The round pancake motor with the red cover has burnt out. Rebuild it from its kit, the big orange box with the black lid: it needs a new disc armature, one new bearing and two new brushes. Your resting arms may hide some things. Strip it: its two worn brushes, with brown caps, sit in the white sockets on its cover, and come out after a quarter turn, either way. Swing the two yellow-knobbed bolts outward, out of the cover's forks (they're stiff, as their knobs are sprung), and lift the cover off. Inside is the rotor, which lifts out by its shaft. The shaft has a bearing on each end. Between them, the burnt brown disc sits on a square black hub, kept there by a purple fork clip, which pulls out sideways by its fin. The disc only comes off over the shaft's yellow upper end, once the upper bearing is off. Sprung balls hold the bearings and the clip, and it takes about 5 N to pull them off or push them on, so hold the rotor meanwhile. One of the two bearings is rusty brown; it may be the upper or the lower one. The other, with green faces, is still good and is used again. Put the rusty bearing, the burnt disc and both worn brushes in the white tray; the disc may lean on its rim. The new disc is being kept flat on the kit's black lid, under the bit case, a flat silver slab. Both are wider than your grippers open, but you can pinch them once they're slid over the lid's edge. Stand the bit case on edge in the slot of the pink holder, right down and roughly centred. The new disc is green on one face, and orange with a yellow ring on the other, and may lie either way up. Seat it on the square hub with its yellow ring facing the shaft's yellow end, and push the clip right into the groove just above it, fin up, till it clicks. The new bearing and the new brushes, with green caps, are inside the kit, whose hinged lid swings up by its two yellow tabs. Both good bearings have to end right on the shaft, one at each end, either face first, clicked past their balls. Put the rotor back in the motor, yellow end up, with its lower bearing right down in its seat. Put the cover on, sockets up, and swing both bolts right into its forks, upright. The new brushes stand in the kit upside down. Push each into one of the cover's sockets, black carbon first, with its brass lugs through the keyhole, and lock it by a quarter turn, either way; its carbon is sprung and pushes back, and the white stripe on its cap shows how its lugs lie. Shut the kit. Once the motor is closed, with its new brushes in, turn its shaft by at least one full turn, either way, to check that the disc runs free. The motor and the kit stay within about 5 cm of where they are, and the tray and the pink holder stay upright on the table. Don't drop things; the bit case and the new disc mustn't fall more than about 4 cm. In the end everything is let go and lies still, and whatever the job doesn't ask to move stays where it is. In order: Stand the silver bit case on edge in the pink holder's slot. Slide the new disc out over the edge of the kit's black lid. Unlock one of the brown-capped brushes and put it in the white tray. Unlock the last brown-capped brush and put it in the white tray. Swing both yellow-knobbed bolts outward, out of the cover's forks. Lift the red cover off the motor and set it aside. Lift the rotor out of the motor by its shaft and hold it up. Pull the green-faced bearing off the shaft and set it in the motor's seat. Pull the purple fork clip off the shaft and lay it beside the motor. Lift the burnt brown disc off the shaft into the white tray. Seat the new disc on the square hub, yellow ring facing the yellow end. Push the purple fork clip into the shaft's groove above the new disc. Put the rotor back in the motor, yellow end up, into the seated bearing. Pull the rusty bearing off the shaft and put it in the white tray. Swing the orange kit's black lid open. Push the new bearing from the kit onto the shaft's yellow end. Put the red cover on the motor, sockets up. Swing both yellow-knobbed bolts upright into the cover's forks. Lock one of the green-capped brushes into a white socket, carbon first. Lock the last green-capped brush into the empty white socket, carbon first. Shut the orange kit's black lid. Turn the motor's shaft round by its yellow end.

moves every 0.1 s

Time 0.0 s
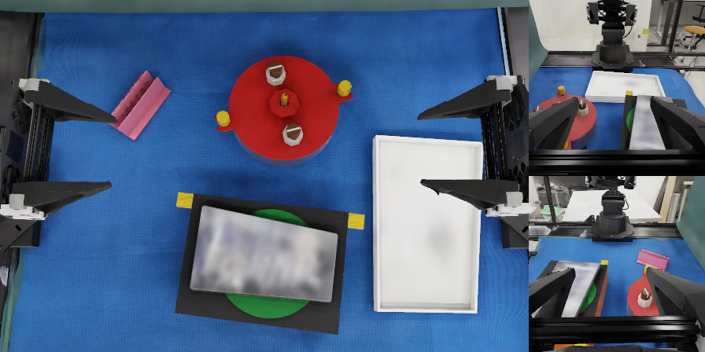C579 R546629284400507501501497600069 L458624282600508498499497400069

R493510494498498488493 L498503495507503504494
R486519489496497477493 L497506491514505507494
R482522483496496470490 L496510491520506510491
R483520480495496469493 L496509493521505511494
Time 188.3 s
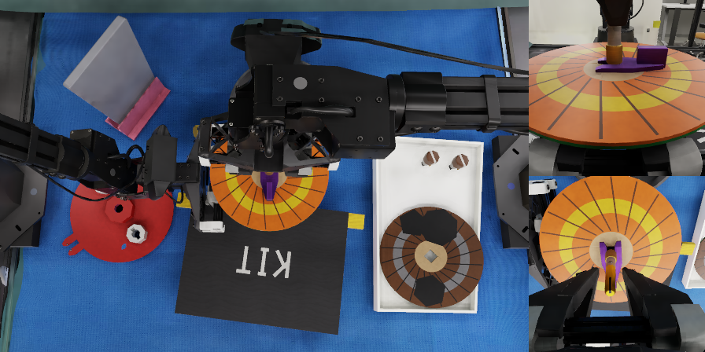C579 R501642281499600498600501496017 L502663282600500500500498400007

R500500500500499501477
R500501500500500500489
R499500500500500500492
R499500500500500500492
R499500500500499500492
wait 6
L500500500500500500529
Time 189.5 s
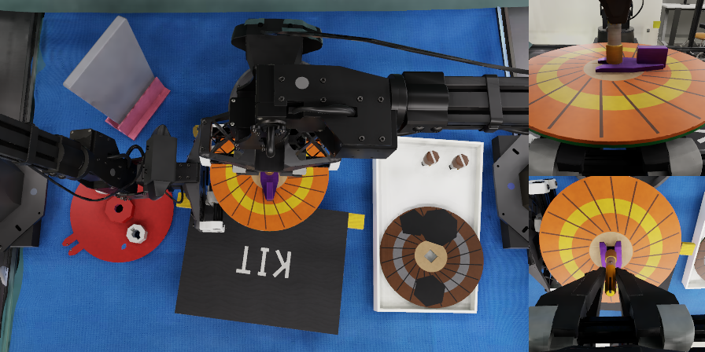C579 R501642281499600498600501496009 L502663282600500500500498400010

L500501500500500500529
L500502499500500500522
hold
L501502499
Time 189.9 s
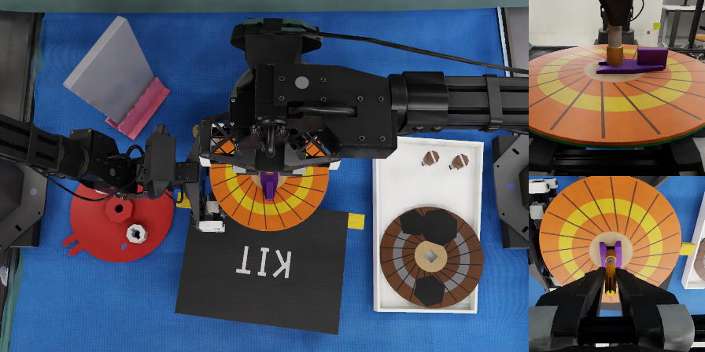C579 R501642281499600498600501497009 L502663283600499500500498400035

L500503499
L500502499
L486501500
L471499500
R509512502498500507492 L460498500
R517522505497499514492 L458498500
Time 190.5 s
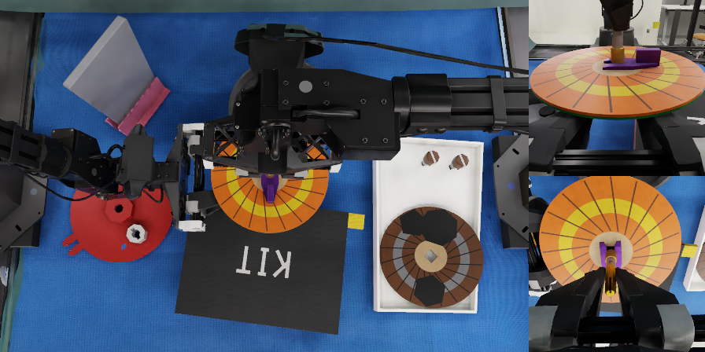C579 R502645281495600497600505497009 L494662283600499500500498400035

R524521505497499519492 L458499500500500501500
R526515507497501522492 L459500499
R524509506498501523492 L467494499
R521505504500501524492 L474488499
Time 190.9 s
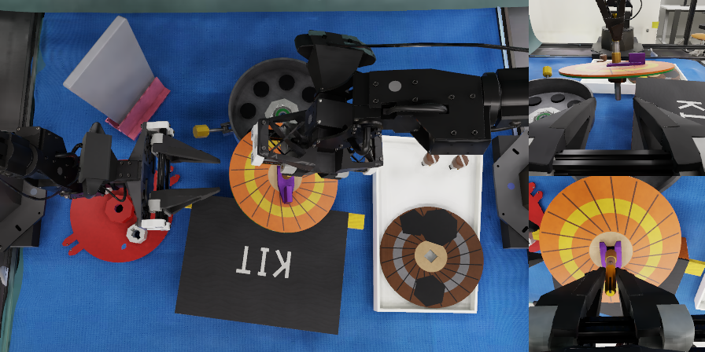C579 R511651282470595494595530497009 L482660283600499501501498400035

R516503502501501520492 L490480498500501502506
R511501501501501516492 L502478498500501502506
R507501501501501513492 L507480499
R506501501501501510492 L509482499
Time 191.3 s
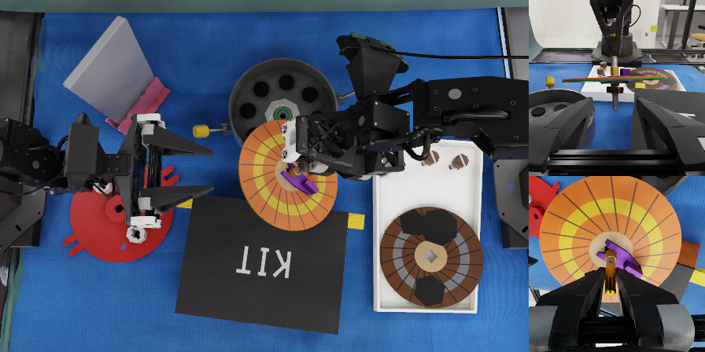C579 R514650282452587496588548496009 L482652283600500500500498400041

R505501501500501507492 L507487498
R504500500501501511492 L504494499
R504498499502501517492 L502498499
R502497499503500521492
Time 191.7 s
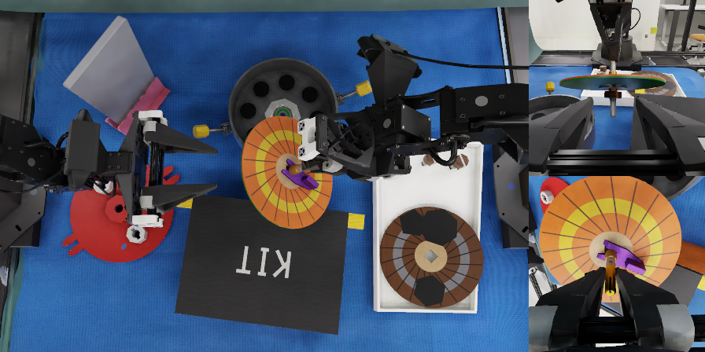C579 R515650283438579498579561495009 L483650283600500500500498400041

R500495498503500523492
R499496499503500522492
R498495498502500523492
R499495497502499523492
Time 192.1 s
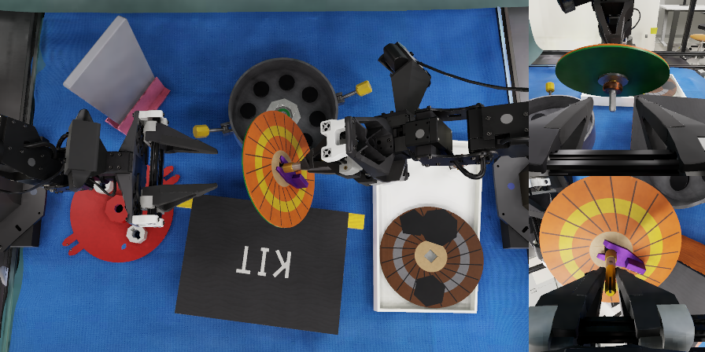C579 R514647282419559500559581496009 L483650283600500500500498400041

R500495498502499523492
R502494498502499522492
R504494497503498522492
R504497498502498515492
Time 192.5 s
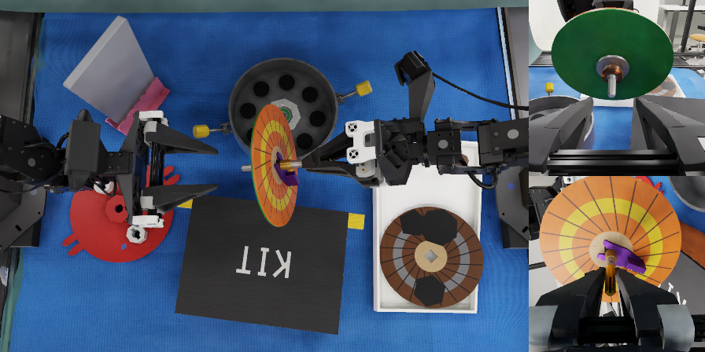C579 R514644282406535501535594498009 L483650283600500500500498400041

R504502498502499507492
R503506499
R502507499
R502507499
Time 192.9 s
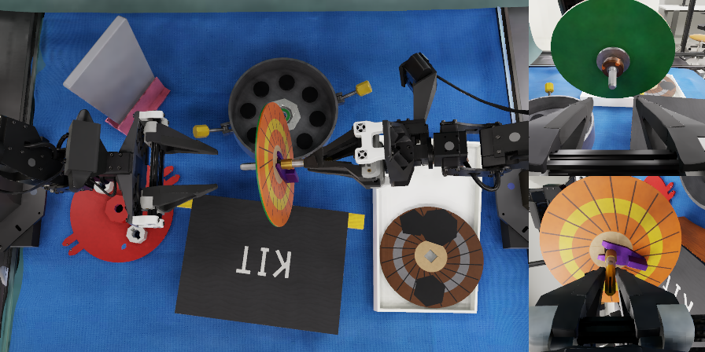C579 R515644282405531501531595498009 L483650283600500500500498400041

R502508498
R502506500
R501504500
R501502500
